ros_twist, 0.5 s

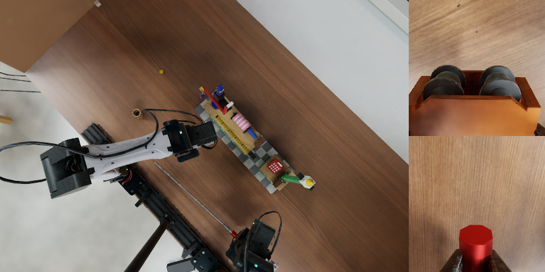R 142 -212 68, -2 -5 -100, -100 -9 3, 16. L 229 145 74, 2 2 -100, -42 -91 -3, 61. Camera 236 56 911, 7 8 -99, 72 -69 -1

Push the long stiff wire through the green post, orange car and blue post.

right_twist: {linear: {x: 0.005, y: -0.147, z: 0.197}, angular: {x: 0.12, y: -0.68, z: -0.21}}
right_gripper: {position: 0.000}
left_twist: {linear: {x: 0.115, y: -0.074, z: 0.132}, angular: {x: 0.03, y: -1.12, z: -0.14}}
left_gripper: {position: 0.020}
